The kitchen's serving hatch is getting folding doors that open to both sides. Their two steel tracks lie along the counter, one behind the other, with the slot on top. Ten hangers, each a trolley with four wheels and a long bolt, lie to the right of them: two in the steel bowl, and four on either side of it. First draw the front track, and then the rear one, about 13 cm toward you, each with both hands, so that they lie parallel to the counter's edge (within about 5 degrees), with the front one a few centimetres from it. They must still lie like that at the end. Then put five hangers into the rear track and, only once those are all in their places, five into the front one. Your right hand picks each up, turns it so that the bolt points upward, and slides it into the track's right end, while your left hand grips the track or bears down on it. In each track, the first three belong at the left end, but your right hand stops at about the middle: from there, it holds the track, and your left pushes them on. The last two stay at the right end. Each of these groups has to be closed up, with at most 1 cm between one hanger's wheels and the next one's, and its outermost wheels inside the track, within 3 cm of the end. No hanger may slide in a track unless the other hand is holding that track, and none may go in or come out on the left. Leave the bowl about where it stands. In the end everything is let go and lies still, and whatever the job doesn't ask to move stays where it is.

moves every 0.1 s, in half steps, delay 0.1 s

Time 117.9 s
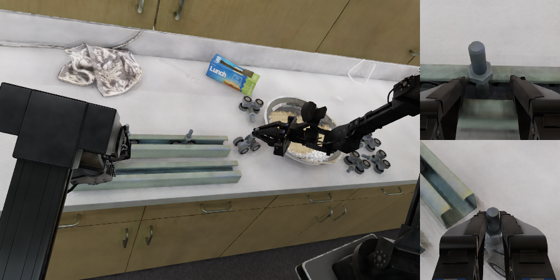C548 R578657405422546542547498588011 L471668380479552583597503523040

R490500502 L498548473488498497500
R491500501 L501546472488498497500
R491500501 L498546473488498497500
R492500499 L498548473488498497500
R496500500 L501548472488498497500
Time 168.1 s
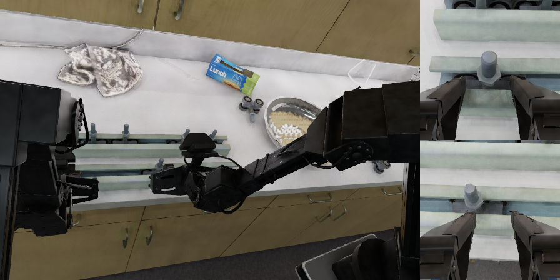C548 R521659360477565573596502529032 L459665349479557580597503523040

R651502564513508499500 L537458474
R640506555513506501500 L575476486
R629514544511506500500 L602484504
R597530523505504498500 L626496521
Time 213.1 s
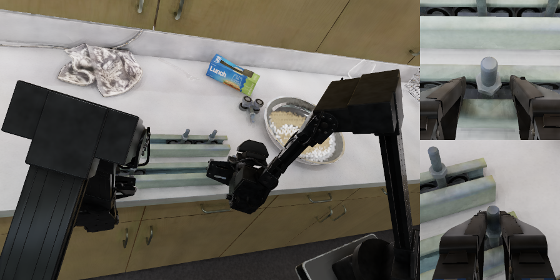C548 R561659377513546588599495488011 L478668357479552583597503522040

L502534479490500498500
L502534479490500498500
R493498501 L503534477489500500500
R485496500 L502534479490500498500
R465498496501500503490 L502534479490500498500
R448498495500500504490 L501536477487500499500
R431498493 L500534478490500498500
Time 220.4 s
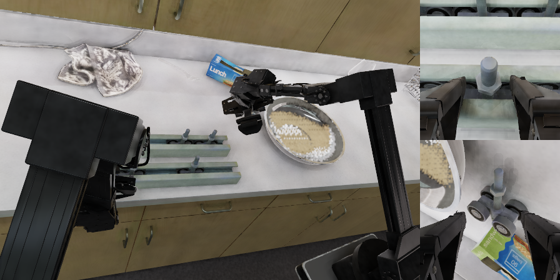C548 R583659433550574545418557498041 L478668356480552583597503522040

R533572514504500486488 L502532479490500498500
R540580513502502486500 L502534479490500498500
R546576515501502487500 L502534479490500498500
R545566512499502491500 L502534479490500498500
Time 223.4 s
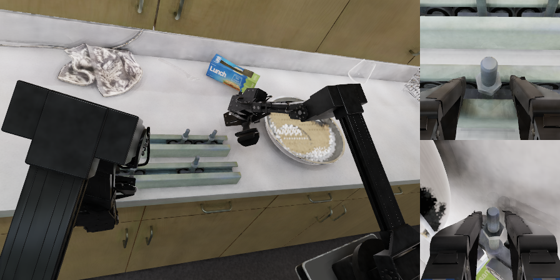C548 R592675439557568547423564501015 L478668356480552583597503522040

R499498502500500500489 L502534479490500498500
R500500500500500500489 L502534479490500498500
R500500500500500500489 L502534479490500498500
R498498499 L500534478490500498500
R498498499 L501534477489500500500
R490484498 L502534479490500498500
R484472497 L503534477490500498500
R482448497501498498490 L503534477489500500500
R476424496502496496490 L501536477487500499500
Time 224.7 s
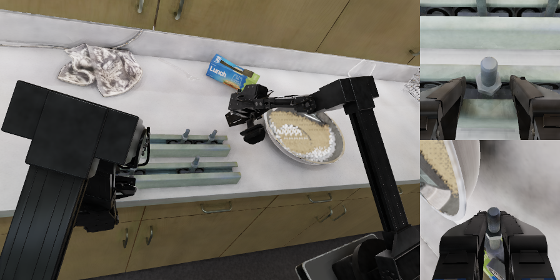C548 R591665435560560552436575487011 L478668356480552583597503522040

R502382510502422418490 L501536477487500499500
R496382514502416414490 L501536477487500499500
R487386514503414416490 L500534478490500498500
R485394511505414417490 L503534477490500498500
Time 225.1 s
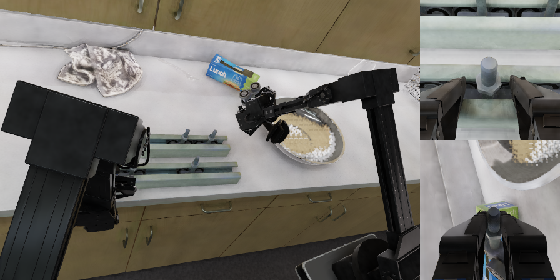C548 R590650435551534579491593466011 L478668356480553583597503522040

R485408500506412420490 L502534479490500498500
R481418490507410422490 L502534479490500498500
R476432470508410425490 L501534477489500500500
R475444452511408429490 L500532480490498498500
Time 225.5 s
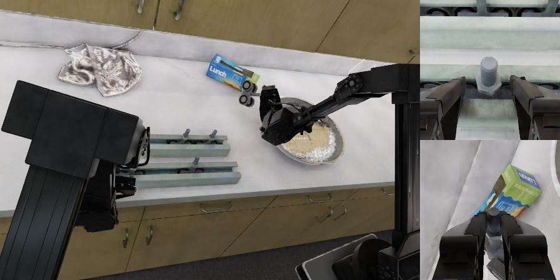C548 R587640433514518597553582477011 L478668356480553583597503522040

R472458427512406436490 L502534479490500498500
R475466409512406440490 L500534478489500500500
R483476391515406443490 L502534479489500500500
R488484375516406446490 L502534479490500498500
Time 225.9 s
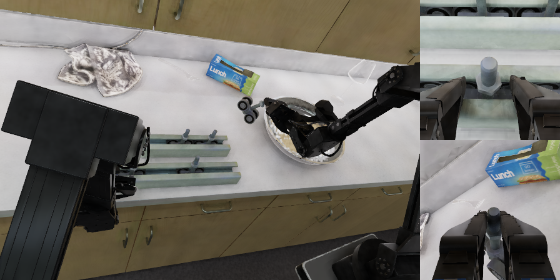C548 R582638420465519592583552521011 L478668356480553583597503522040

R495498363517406449490 L500534478490500498500
R501510355517404449490 L500534478490500498500
R507530366515408448490 L501534477489500500500
R513548382514414447490 L501534477489500500500
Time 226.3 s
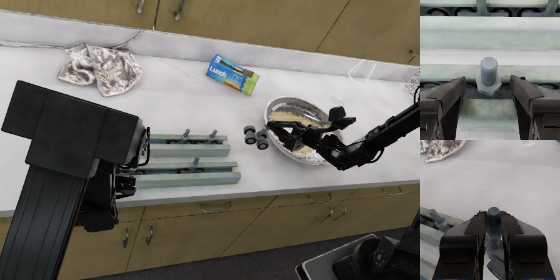C548 R582640396428530562569519570011 L478668356480553583597503522040

R508556419509438458490 L502534479490500498500
R502556453508458471490 L500534478490500498500
R495552481504480486490 L500534478490498498500
R488554488499494497490 L502534479490500498500
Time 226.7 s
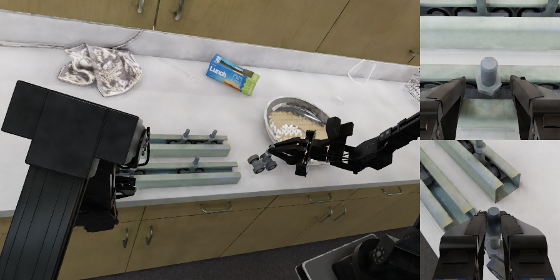C548 R584650383420547537541499591011 L478668356480553583597503522040

R485540494 L503534477489500500500
R486530496 L500534478490500498500
R490516498496502505490 L500534478490500498500
R494506500497502503490 L500534478490500498500
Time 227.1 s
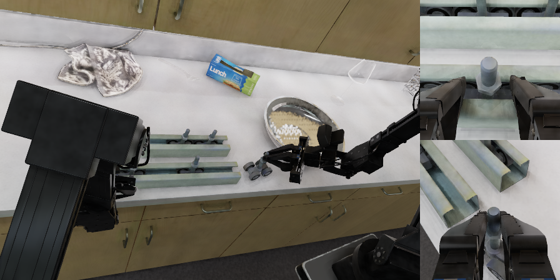C548 R583657382420548535539498592011 L478668356480553583597503522040

R493502497 L501534477489500500500
R493502497 L502534479490500498500
R494500500 L502534479490500498500
R494500498496502505490 L503534477489500500500
R494502498496502505490 L501534477489500500500
L500534478490500498500
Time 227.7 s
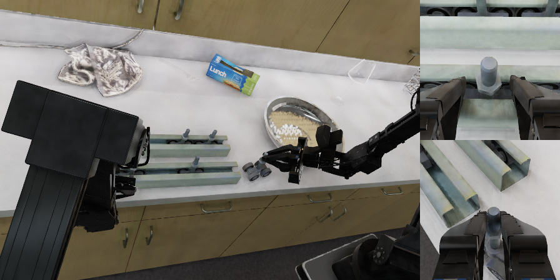C548 R583657382419548535539499592011 L478668356480553583597503522040

L500534478490500498500
L500534478489500500500
L502534479490500498500
L502534479490500498500
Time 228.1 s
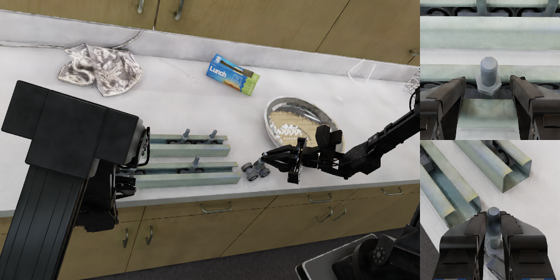C548 R582657382419547535539500592011 L478668356480553583597503522040

L501534477489500500500
L502532479490500498500
R493500497 L502534479490500498500
R482500497 L503534477489500500500
R471500492 L502534479490500498500
R463500489501500498490 L501532481490500498500
R465500485 L500534478489500500500
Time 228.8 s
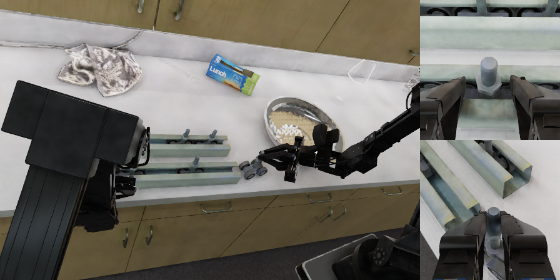C548 R579657382419547535540500592011 L478668356480553583597503522040

R468500484 L501534477489500500500
R480500496 L503534477490500498500
R489498506500502496490 L500534478489500500500
R493498512 L500534478489500500500
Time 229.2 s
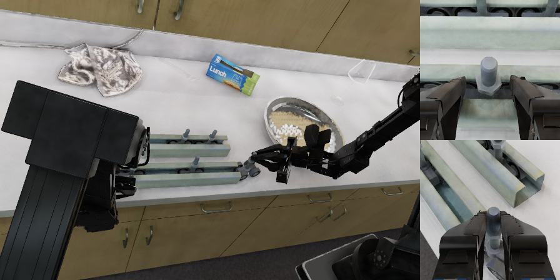C548 R574658381419547535540500592011 L478668356480553583597503522040

R492496518501504498490 L500534478490500498500
R490494513503510499490 L500532478490500498500
R484496506503516499490 L501534477489500500500
R477496499503524499490 L502534479490498498500
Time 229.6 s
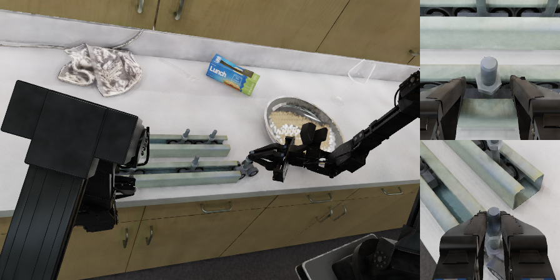C548 R573658382421548538544502590011 L478668357480552583597503522040

R472498495503528499490 L501536477488498497500
R468496493503526499490 L500534478490500498500
R465498490501524498490 L501534477489500500500
R467496490501516498490 L501534477487500499500
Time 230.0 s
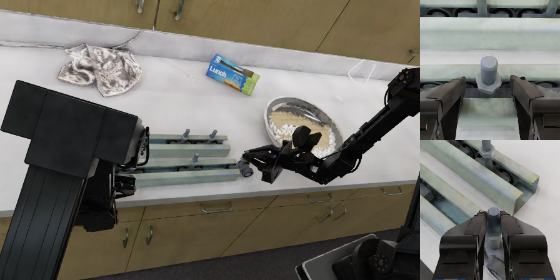C548 R568658382428548551558501582011 L477668357480552583597503522040

R471496492501512498490 L501534477487500499500
R478496491501496498490 L501534477489500500500
R481498488501482498490 L501534477489500500500
R485498485501484498490 L501534477490498498500
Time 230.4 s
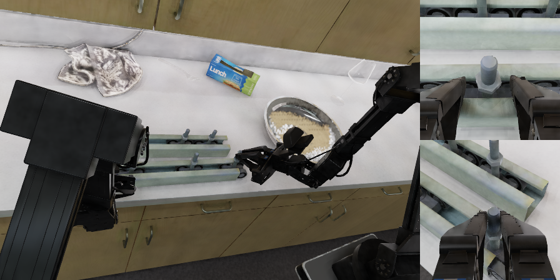C548 R563658380430548553561501579011 L477668357480553583597503522040

R483498480501490498490 L501534477490498498500
R476498475500502500490 L501534477489500500500
R469498470500508500490 L503534477489500500500
R477498473500506500490 L501534477490498498500
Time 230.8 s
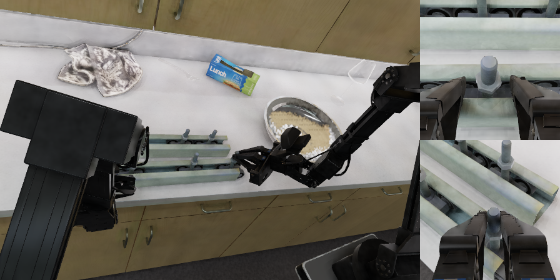C548 R561658379430547553560500580011 L477668357480552583597503522040

R487500479 L503534477490500498500
R494502482 L503534477490500498500
R498500484 L503534477489500500500
R496502483 L501534477489500500500
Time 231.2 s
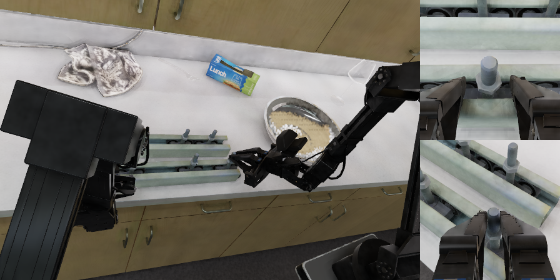C548 R559658378431547555562499578011 L477668357479552583597503522040

R496502483 L503534477490500498500
R497502486 L504536476488500497500
R497502488 L505534478490500498500
R497500492 L503534477490500498500
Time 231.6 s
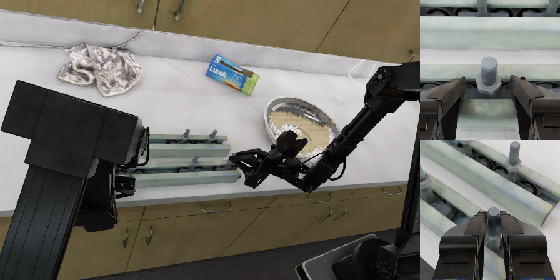C548 R559658377431547555562499578011 L477668357479553583597503523040

R497500492 L501534477489500500500
R490502493 L502534479489500500500
R482502497497496501490 L503534477490500498500
R471504496 L503534477490500498500
R464506498 L503534477490500498500
R468506499 L500534478490500498500
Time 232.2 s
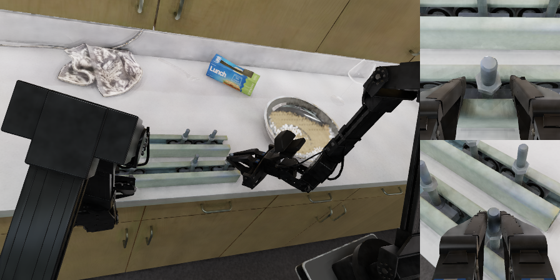C548 R556658376430547554561500579011 L477668357479552583597503523040

R476506501499500497490 L503534477490500498500
R488504503 L501534477487500499500
R494504504 L503534477490500498500
R498502506501500498523 L503534477488500497500
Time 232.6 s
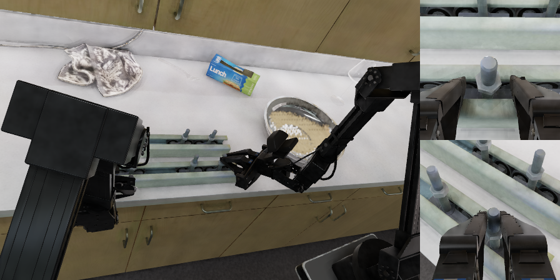C548 R552658375430547553560500580011 L477668357479552583597503523040

R498504506501500498523 L505534478490500498500
R498502506501500498519 L503534477489500500500
R501504507 L503534477489500500500
R503502508 L502532479490500498500
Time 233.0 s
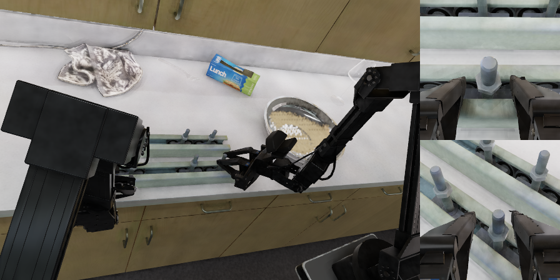C548 R551659375429547552560500580033 L477668357479552583597503523040

R503502508 L503534477490500498500
R502500505 L503534477489500500500
R504500502 L503534477490500498500
R504500500 L502534479490500498500
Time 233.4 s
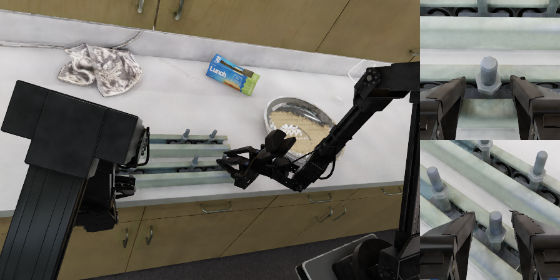C548 R551659376430548553560500580033 L477668357479552583597503523040

R514496493 L502530479490500498500
R525494482 L502528479490500498500
R529486473498508499500 L503514477489500500500
R526482463496518500500 L503500477490500498500
R506476461496532498500 L504478476490500498500
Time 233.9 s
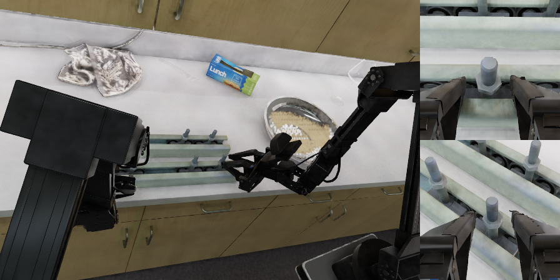C548 R556658373432549555563501578033 L477668356479554582597503523040

R488476460495544496500 L504462476492500499500
R475476461496550494500 L503448467
R479478463497556492500 L505442457
R486478466497558492500 L494442443
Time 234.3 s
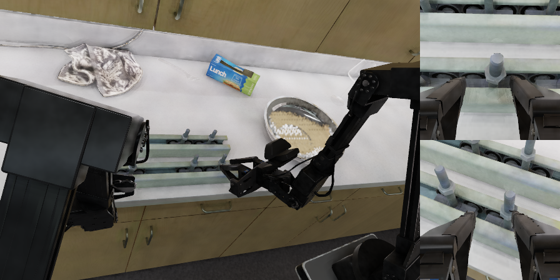C548 R553655368449552569581501559033 L477661351479557579597502524040

R486476466494560493500 L483442437
R490482467493550497500 L478452449
R488484473493542501500 L476464464
R495490485497526503500 L483482480
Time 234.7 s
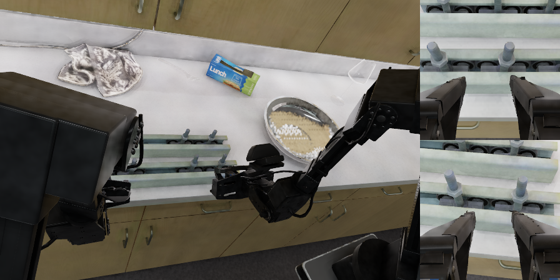C548 R550653361475556579595499532033 L475652342480557580597503522040

R496492494499514502500 L493492491
R498492499 L498502495
R496492500 L499502497
R494494500
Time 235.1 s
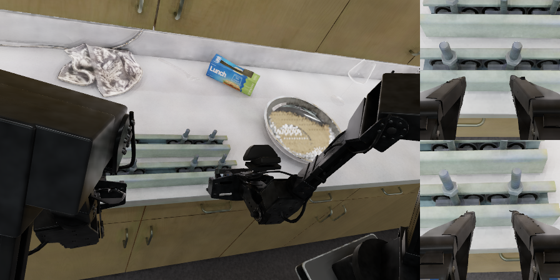C548 R551652360482557580598499522033 L474650340480557580597503523040

R491494501
R496496500 L497502497
R497496501
hold
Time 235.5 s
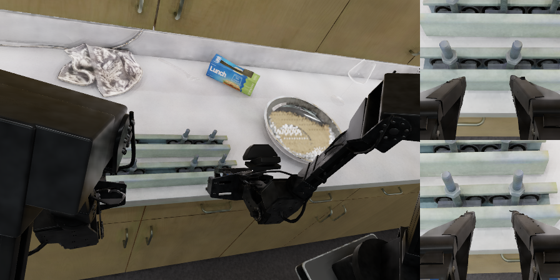C548 R550652360482557580597499522033 L474650340480557579597503522040

hold
hold
hold
hold
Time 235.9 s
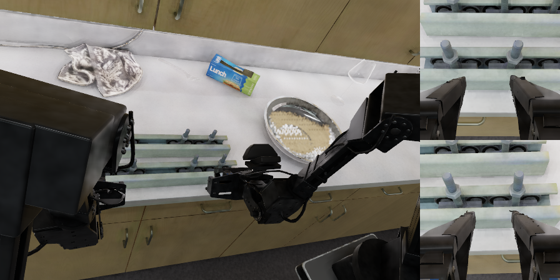C548 R550652360482557580597500522033 L473650340480557579597503523040

hold
hold
hold
hold
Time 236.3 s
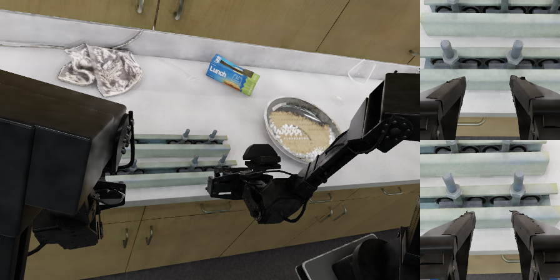C548 R550652360482557580597500523033 L473650340480557579597503523040

hold
hold
hold
hold
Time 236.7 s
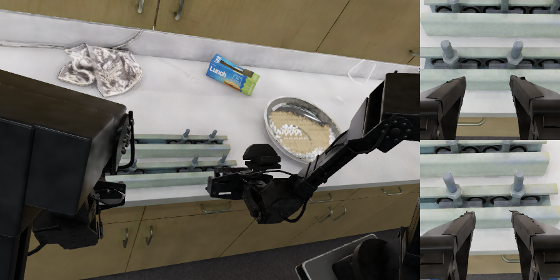C548 R550652360482557580597500523033 L473650340480557579597503523040

done
